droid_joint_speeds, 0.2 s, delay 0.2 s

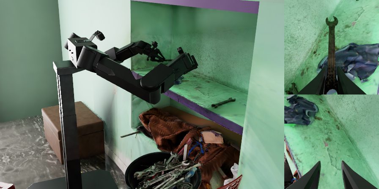R joints -65 54 47 -85 -51 46 36, 545 -245 162, 60 61 -52, 79 -37 49, 38. L joints 53 -35 -40 101 40 -19 -54, 542 106 138, 71 -54 -46, -71 -53 -47, 20. Camera -327 -1708 626, 35 87 -34, 93 -37 0

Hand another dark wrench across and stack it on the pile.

[-0.18, -0.15, 0.02, -0.01, 0.25, 0.40, -0.17, 0.57, 0.25, 0.11, -0.17, -0.30, -0.06, -0.57, 0.29, 1.00]
